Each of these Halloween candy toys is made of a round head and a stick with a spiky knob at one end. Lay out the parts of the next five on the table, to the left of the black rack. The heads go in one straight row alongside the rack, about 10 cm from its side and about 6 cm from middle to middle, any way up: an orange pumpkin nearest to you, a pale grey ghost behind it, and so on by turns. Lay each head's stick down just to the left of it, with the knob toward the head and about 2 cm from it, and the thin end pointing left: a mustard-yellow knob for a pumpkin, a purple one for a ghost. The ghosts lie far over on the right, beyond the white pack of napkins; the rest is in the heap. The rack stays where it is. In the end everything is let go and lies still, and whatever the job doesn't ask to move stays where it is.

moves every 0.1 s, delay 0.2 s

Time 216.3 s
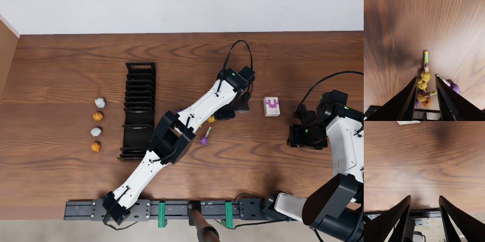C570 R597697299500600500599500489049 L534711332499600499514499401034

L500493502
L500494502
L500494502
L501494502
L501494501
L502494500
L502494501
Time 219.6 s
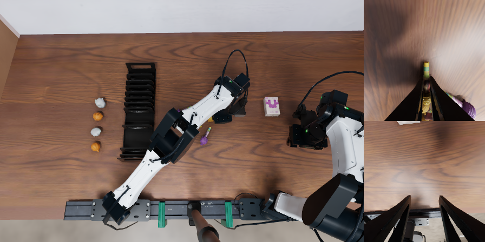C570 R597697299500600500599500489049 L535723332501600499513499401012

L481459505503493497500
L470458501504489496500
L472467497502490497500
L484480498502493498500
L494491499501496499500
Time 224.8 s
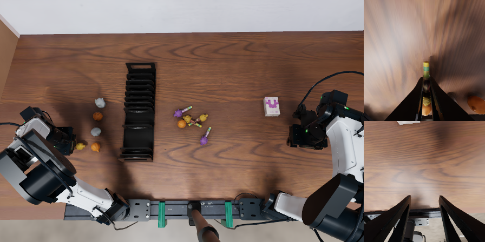C570 R597697299500600500599500489049 L393721304499600503499497600012

L501503499
hold
hold
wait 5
L500500500500500500519
L500500500500500500519
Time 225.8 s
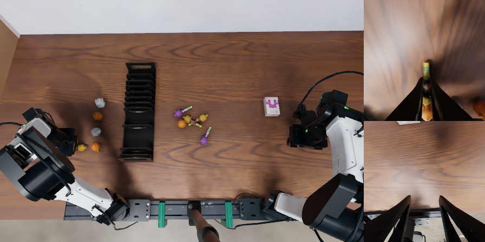C570 R597697299500600500599500489049 L394723303501600501499499600012

L500500500500500500511
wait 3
L496490504502500502500
L492480509503500503500
L493470508503500503500
L492460509504500504500
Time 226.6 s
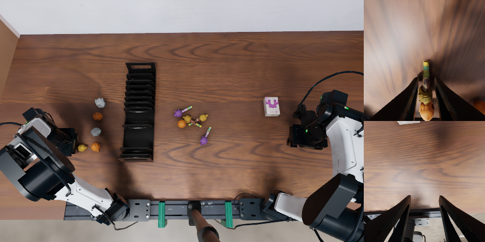C570 R597697299500600500599500489049 L394723303501600501499499600030

L509443515506509505500
L528431520506518505500
L554439521505530504500
L568453519504538502500
L574460523505546502507
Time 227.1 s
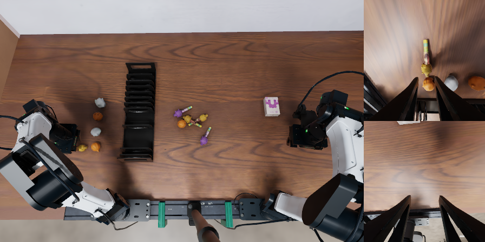C570 R597697299500600500599500489049 L403710303502600498510502599030

L575462527506550502507
L575470526505553501507
L574475526504554500500
L574477525504554499505
L575478524504555499500
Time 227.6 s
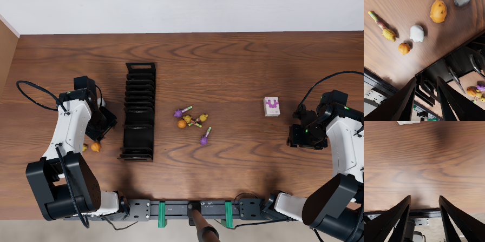C570 R597697299500600500599500489049 L436698312500600498568501573040

L578482524503555499505
L581484523502556498500
L583488524502554498505
L585491524502552498500
L582501526504545497500
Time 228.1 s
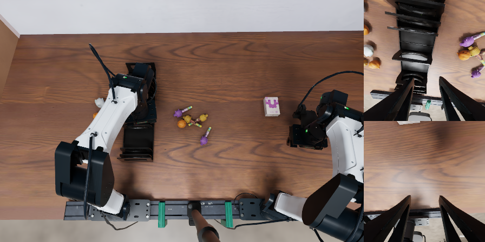C570 R597697299500600500599500489049 L469694320499600499600501508047

L577509527505539496500
L546526515502528497500
L520538505500519498500
L504532497498511499500
L497524494496506500500
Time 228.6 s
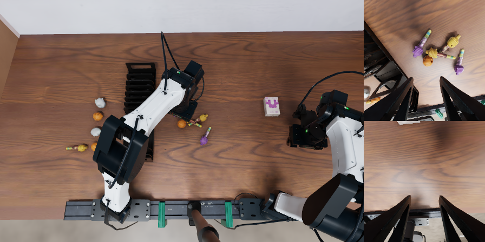C570 R597697299500600500599500489049 L498701327501600502590500457050

L500511498498504499500
L501503500499503498500
L501500500499503498500
hold
hold
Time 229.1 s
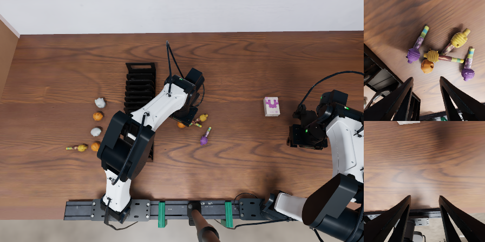C570 R597697299500600500599500489049 L498709326500600500588500452050

L502510500
L503521501
L501532499
L500538497
L500529496
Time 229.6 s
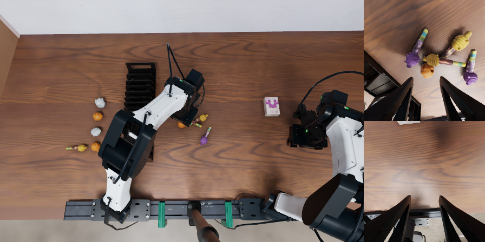C570 R597697299500600500599500489049 L498713327501600502587500450050

L501518496
L502507498
L503502499
L502501498
L502501498
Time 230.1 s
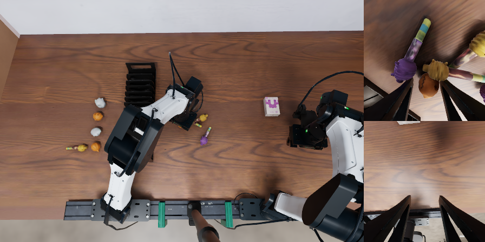C570 R597697299500600500599500489049 L498723327500600500587500450050

L502501498499500499495
L503500499499500499495
L502500499499500499492
L502500500500500499492
L501499500500500499492
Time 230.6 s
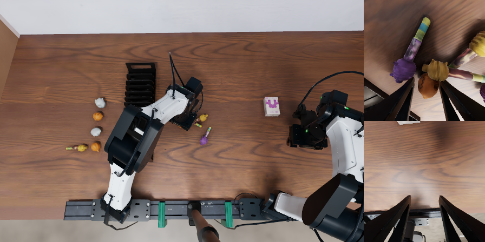C570 R597697299500600500599500489049 L498723327500600500587500450044

L501499500500500500492
L501499500500500500492
L501499500500500500492
L500499501500500500495
L500499501500500500506
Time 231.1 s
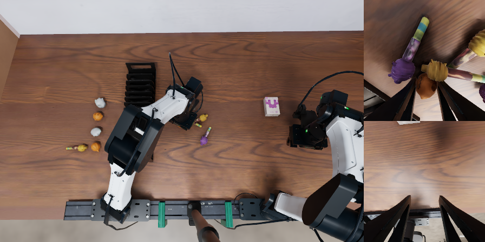C570 R597697299500600500599500489049 L498723326501600500587499450037

L503488505502500499500
L506477509504500498500
L503466512504499497500
L500458514505498497500
L497451515506497496500
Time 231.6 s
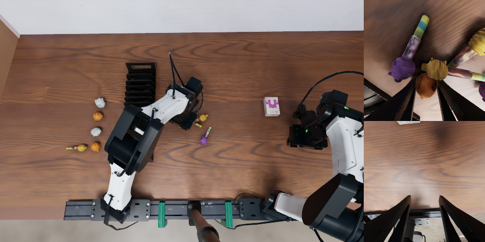C570 R597697299500600500599500489049 L498722326500600498587499450036

L493446517507497496500
L495465512506498497500
L500486506504500498500
L501495502
L500496501
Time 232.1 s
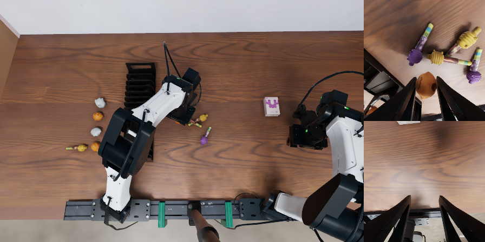C570 R597697299500600500599500489049 L496712327500600498588499453036

L500496501
L500496501
L500495501
L500496501
L500496501
L500496500
L500495500
L500495501
L500495502
L500496501
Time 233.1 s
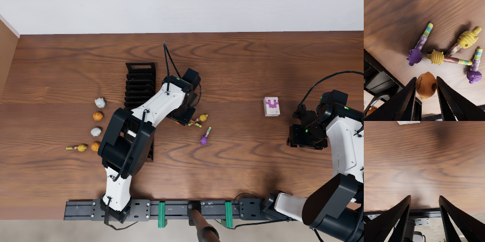C570 R597697299500600500599500489049 L496712327501600498588499452036

hold
hold
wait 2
L493483507502498500500
L486465514504496499500
L466454523505492498500
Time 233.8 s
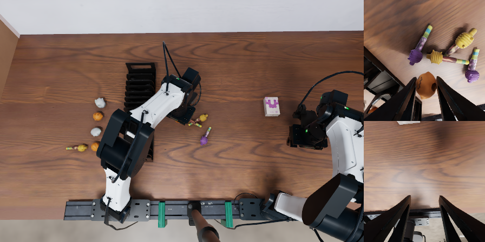C570 R597697299500600500599500489049 L496711327501600499588499452036

L451448534506489498500
L436461536503486499500
L430476536501485500500
L427486535500484501500
L425490535500484501500
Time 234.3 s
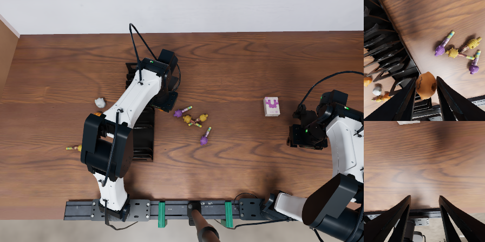C570 R597697299500600500599500489049 L479696335502600502594499465036

L425500535499483501500
L423507534497482501500
L423514533497482500500
L424519533498482500500
L426528531498483500500
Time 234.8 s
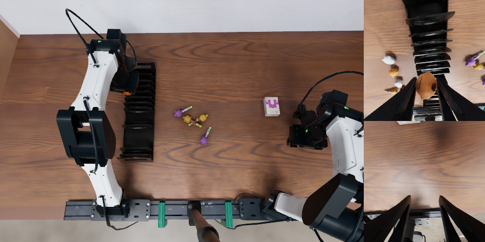C570 R597697299500600500599500489049 L447691349502600504600498491036

L428536530497484500500
L438551529499486500500
L446563529501488501500
L467566515498493500500
L483563500494496499500
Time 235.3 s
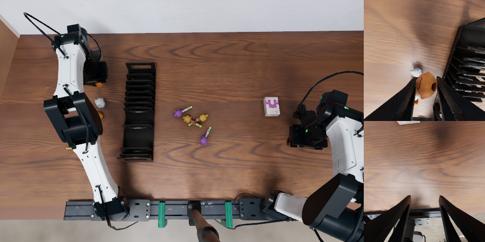C570 R597697299500600500599500489049 L419702362501600505599498514036

L497546495493498499500
L504537493493500499500
L504529495495500499500
L502525495495499499500
L501522494495499499500
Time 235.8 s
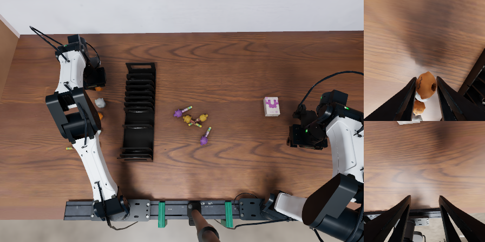C570 R597697299500600500599500489049 L413716365501600505598498517036

L501521494495499499500
L501521494495499499500
L500521494495499499500
L500519495495499500500
L500512496497499500500
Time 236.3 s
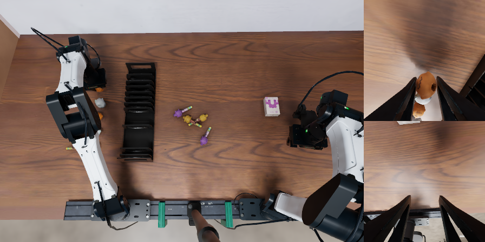C570 R597697299500600500599500489049 L414718364501600504598498517036

L499504499
hold
L499498501
L499498501
L500498501
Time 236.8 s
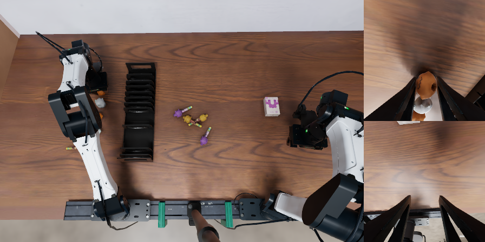C570 R597697299500600500599500489049 L414723363502600500598498518036

L500498501
L500498501
L500498501
L500498501
L500498501
L500498501
L500498501500500500514
L500498501500500500513
L500498501500500500507
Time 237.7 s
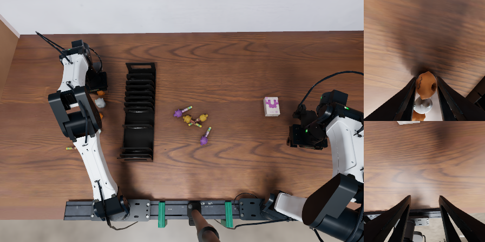C570 R597697299500600500599500489049 L414723363501600500598498518039

L500498501
L500498501
L500498502
L499485506503500501500
L499473508505500501500
L499468506504500501500
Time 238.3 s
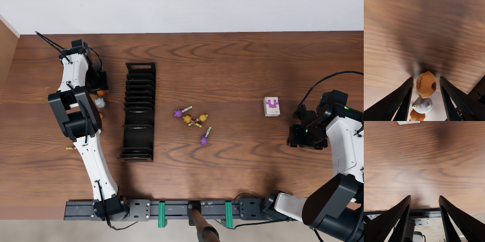C570 R597697299500600500599500489050 L413722363501600501598499518049

L500463504504500501500
L509445499504502501500
L519429493505504501500
L539428488507508502500
L554437483509510502500
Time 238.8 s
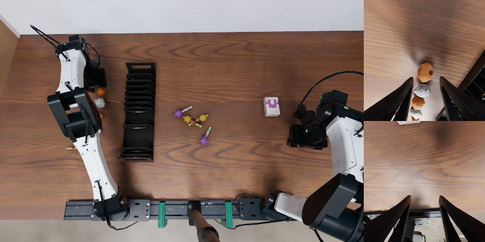C570 R597697299500600500599500489050 L415714361502600498598498518049

L568455470504511501495
L573473465501511501495
L573484463500511501495
L572487462501511501500
L571488462502512501500
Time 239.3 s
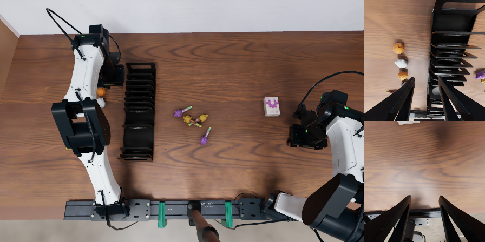C570 R597697299500600500599500489050 L441694353500600503600500501044

L571489463503512501500
L571493463502511501495
L570497462502511501495
L572500467502510500494
L573501471503510500500
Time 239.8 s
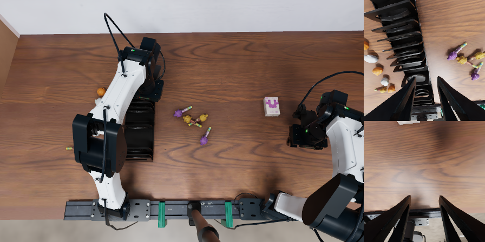C570 R597697299500600500599500489050 L474691338500600504598501479039

L573504471503509500500
L572507469502508500500
L572513471501506500500
L572520472501505501500
L549536477499503503495
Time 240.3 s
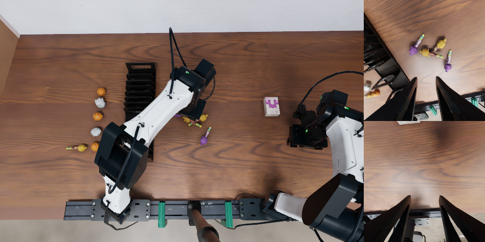C570 R597697299500600500599500489050 L507692324500600506592502460034

L528548482498501504495
L507544491498499504500
L492538496497497505500
L490525497498498504500
L491516497498499503500
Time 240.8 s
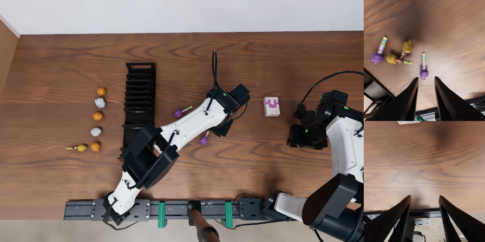C570 R597697299500600500599500489050 L526705315500600506588503453030

L491511497498499503500
L492510497498499503500
L492510497498499503500
L492510497498499503500
L492510498499499503500
L494507499
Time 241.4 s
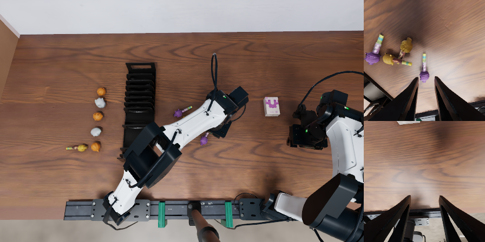C570 R597697299500600500599500489050 L525707315498600506589504454030

L497503501
L499501502
hold
hold
hold
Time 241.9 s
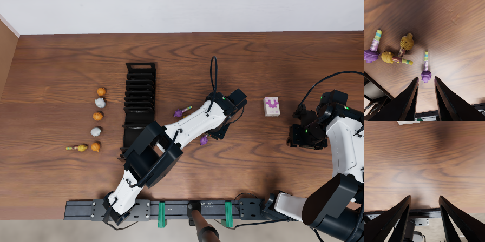C570 R597697299500600500599500489050 L523710314496600505589506454030

hold
L499510501497499497500
L498521501494499494500
L496533498493499496500
L498539494493500497500
L501531491495502498500
L502520491495502498500
L503507493497502498500
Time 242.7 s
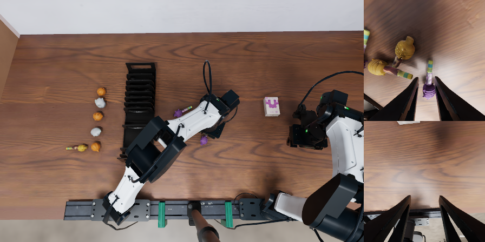C570 R597697299500600500599500489050 L522720317499600503591502458030

L504502495497502498500
L503501495497502498500
L503500495497502498500
L503500495498502498495
L503500495498502498495
L503500496498502499492
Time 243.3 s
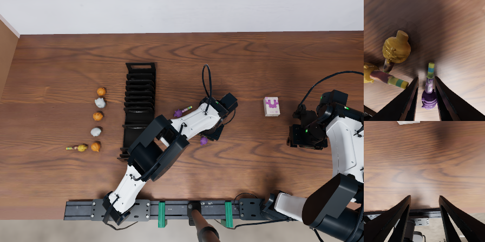C570 R597697299500600500599500489050 L522724316499600502591501458028

L503499497499502499492
L502499498499502499492
L501499499500501500492
L501499499500501500493
L501499500500500500495
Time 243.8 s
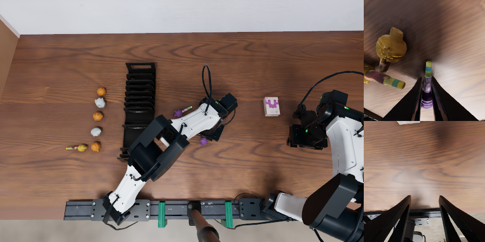C570 R597697299500600500599500489050 L522724315501600500590499456014

L501499500500500500495
L501499500500500500495
L501499500500500500495
L505487503502500499506
L508476507503500497500
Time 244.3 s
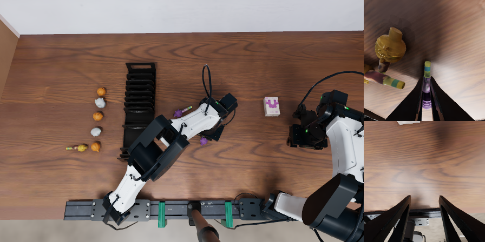C570 R597697299500600500599500489050 L522724315501600500590499456012

L505466510504499496500
L504458514505498495500
L492456507503496497500
L484456505503494498500
L492469505503496497500
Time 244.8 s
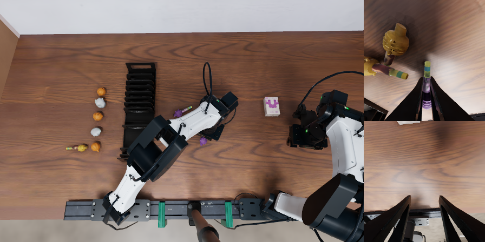C570 R597697299500600500599500489050 L521720314498600497590500456012

L502485505504498496500
L504493503503499498500
L502494501
L501494501
L501494502
L501494502
L501494502
L501494502
L501494501
L501494501
L501495501
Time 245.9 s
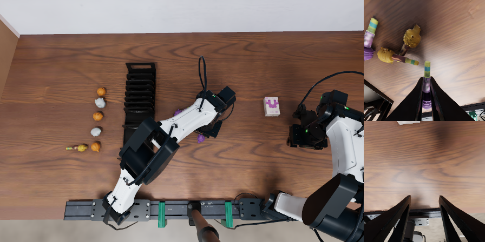C570 R597697299500600500599500489050 L519713315499600498591500459012

L500497501
hold
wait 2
L488488500500496500500
L476477500500493500500
L454468501500485500500
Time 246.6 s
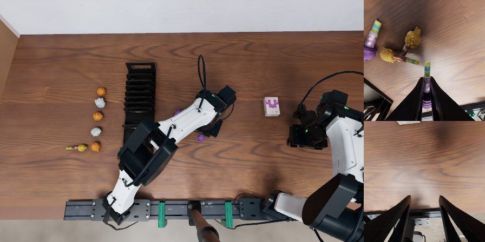C570 R597697299500600500599500489050 L519712315501600500592499460012

L435467503500478500500
L422475502499471500500
L418482500498467501500
L417490498497462501500
L417494498497459501500
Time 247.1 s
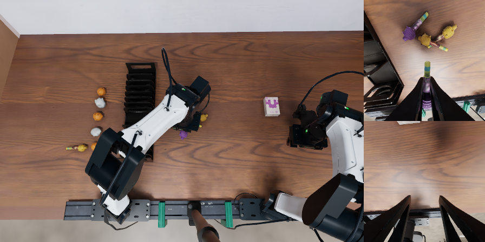C570 R597697299500600500599500489050 L498699315503600502599498483012

L417497497497456500500
L417499497497455500500
L417501500499454499500
L418503503500454499500
L417505507500454499500
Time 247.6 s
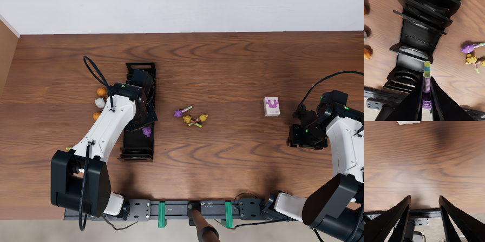C570 R597697299500600500599500489050 L462696317501600504591497541012

L415506512501455499500
L414511509500457499500
L413515508499458499500
L414519507499461499500
L414523506499464499500
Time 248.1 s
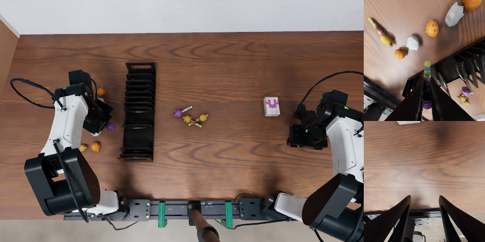C570 R597697299500600500599500489050 L426697318500600506548495588012

L420535505499469499500
L426545504499473500500
L454551497496482498500
L478553490494490497500
L495540494495497497500
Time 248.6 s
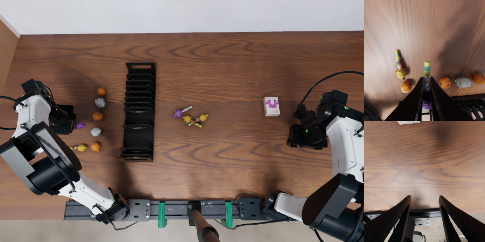C570 R597697299500600500599500489050 L395710320498600506504494600012

L504532494495500497500
L504523494495500497500
L503517494495500498500
L502515494495500498500
L502515494495500498500
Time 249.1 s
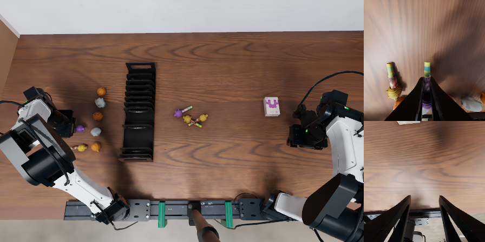C570 R597697299500600500599500489050 L391719320498600505500495600012

L502515494495500498500
L501515493495500498500
L501512495496500498500
L500506497
L500502499
hold
